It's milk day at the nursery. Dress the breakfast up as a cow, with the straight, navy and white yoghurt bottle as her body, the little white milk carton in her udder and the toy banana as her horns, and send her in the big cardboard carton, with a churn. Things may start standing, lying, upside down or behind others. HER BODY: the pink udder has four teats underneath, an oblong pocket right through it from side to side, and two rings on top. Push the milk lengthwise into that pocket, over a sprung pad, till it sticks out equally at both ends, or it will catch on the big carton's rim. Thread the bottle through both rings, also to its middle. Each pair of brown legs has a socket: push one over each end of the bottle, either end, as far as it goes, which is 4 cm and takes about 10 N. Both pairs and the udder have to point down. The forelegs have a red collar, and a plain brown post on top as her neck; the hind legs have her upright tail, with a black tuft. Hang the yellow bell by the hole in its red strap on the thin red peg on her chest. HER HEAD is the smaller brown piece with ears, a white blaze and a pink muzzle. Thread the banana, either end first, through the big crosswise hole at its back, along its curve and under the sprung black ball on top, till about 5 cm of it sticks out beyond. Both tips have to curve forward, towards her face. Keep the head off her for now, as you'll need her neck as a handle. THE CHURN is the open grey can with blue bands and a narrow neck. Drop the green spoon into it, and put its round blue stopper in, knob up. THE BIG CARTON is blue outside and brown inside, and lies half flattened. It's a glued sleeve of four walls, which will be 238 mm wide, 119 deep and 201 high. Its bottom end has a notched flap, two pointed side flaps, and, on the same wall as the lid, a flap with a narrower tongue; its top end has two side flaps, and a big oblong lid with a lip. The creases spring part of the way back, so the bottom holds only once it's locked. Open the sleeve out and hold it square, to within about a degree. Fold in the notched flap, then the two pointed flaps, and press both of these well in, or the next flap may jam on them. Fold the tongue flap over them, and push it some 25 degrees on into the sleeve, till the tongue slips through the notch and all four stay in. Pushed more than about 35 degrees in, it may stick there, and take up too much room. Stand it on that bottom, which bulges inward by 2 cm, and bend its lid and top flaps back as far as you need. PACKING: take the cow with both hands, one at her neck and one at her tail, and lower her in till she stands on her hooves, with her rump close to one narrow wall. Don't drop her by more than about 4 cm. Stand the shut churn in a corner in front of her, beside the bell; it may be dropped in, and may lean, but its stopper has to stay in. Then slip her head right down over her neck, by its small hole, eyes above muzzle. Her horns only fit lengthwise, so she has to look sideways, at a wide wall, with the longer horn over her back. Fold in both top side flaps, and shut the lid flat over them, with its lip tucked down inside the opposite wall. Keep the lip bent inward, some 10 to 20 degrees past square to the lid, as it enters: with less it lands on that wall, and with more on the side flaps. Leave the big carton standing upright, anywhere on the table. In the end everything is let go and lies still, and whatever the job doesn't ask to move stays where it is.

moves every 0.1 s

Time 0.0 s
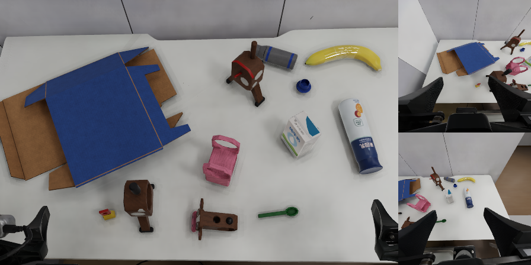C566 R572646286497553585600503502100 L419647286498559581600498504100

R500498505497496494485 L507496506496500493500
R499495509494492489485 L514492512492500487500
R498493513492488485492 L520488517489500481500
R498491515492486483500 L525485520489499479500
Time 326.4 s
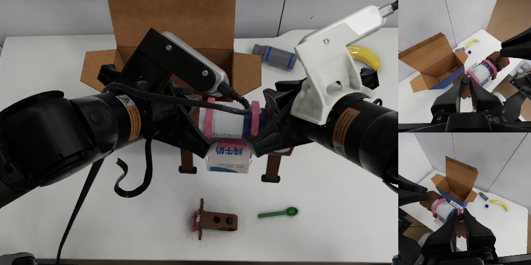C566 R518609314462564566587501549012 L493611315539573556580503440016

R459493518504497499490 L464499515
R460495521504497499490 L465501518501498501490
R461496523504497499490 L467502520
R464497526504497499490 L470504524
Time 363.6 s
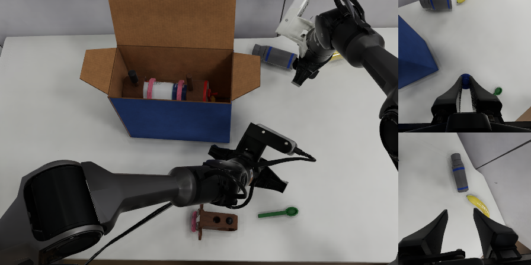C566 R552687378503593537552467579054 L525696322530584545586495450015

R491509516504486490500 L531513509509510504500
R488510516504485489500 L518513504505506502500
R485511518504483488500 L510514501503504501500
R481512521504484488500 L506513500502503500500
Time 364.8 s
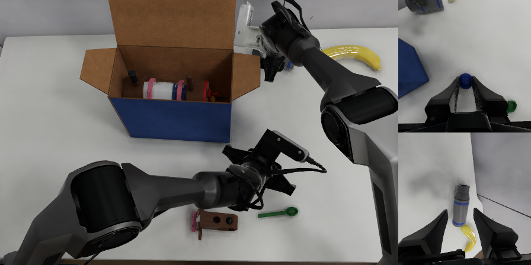C566 R535700392508590543521457588054 L529705325529582549584503446027

R503497501 L505501495499503499500
R503497501 L505501495499503499500
R503497501 L505501496499503499500
R503497500 L505500496499503498500
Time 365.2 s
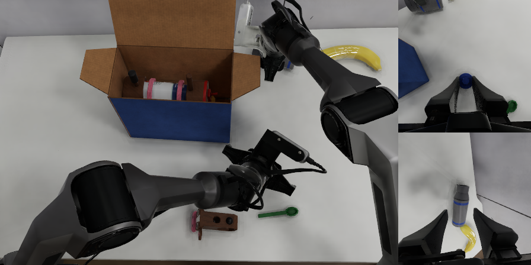C566 R535700393508590543521456588054 L529705325528582549584504446027

R503498500 L505500496499503498500
R503498500 L503491493499503498500
R503498500 L500482490
R503498500 L498477486499505500500
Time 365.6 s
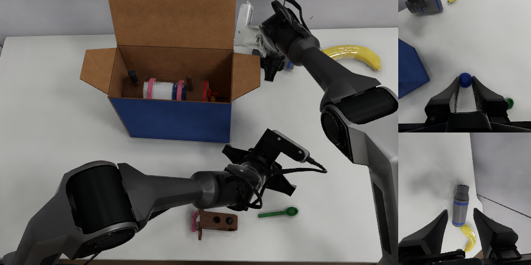C566 R535700393508590543521456588054 L530702324530582549583502445027

R503498500 L497476482499507501500
R503498500 L497483477497513504500
R502498501 L496489474496518506500
R501498501 L496494471495522508500
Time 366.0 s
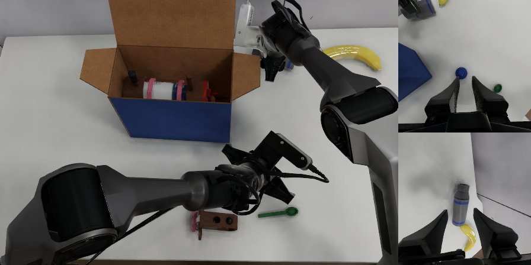C566 R536700393509590543520457588054 L529697318532585542575504435027

R501498501 L496496471495524508500
R501498501 L497498472495524508500
L496499472496524508500
L495502473496523508500
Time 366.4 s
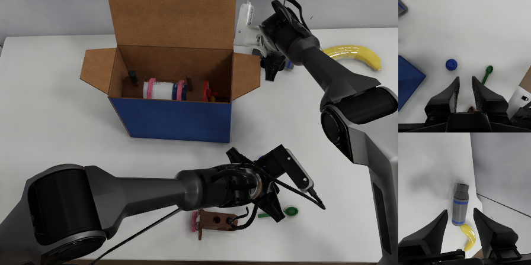C566 R536700393509590543521456588054 L528697309532590529558506419027

L495503474496523508500
L496504475495522508500
L497504478496520507500
L499502482497517505500
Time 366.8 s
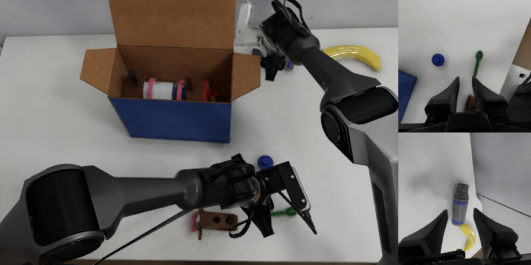C566 R536700393509590543520456588054 L525699300527595515535505406027

L502501489499510502500
L502502491499508501500
L502503491499508501500
L502503490499509502500
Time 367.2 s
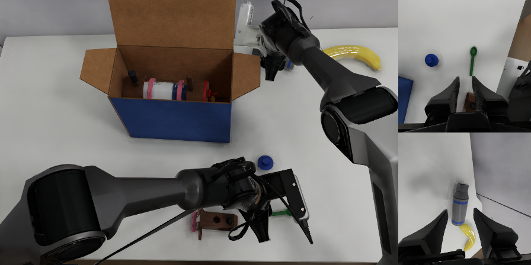C566 R536700393509590543520456588054 L525700297526596511526504404027

L502503490499509502500
L502503490498509502500
L502503490498508501500
L503502493499506500500
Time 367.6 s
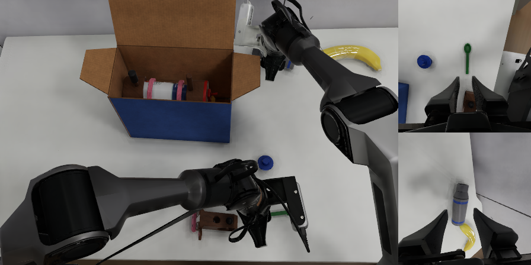C566 R536700393509590543520456588054 L524701294523597507519502402027

L503501496500503499500
L503500498
L503500498
L504500498
L503500498
L503500498
L503500498
L503500498
L503500498
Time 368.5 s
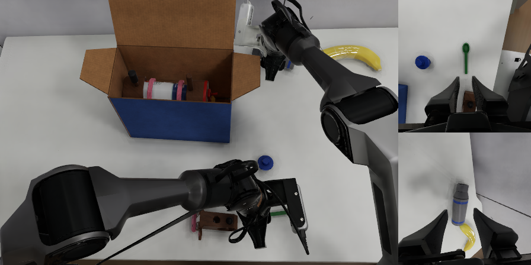C566 R536700393509590543520456588054 L524701293523597506517502401027

L503500499
L503500500
L502500500
L502500501
L502500501
L502500501
L502500501
L502500501
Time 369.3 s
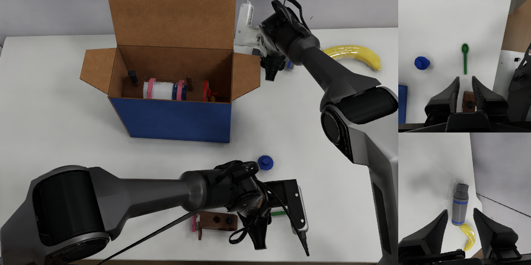C566 R536700393509590543520456588054 L524701293524597506516502401027

hold
hold
hold
hold
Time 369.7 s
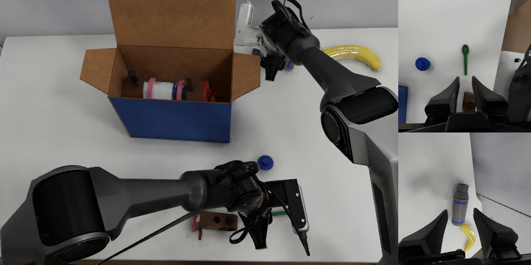C566 R536700393509590543520456588054 L525701293525597506516502401027

hold
R498504503 L501506500
R497508506 L503512500
R496512507499500500500 L505515501
R496516506 L506516501
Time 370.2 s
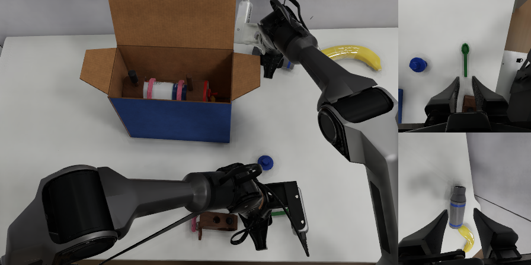C566 R535700395509589544521455587054 L525705293524597506516502401027

R497517505 L506512501
R497516504 L507509502
R498515503 L507507502
R499514502 L507506502
